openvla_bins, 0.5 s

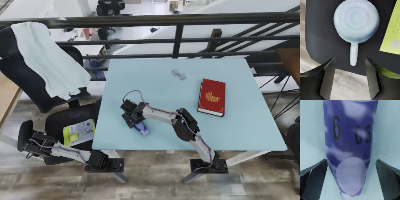R -85 142 1038, -20 20 96, 81 -52 28, 87. L -751 393 1212, -23 13 97, 87 -43 26, 53. Camera 974, -1 -55 -84

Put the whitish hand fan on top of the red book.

129 135 138 128 128 128 255 127 132 135 128 127 128 153
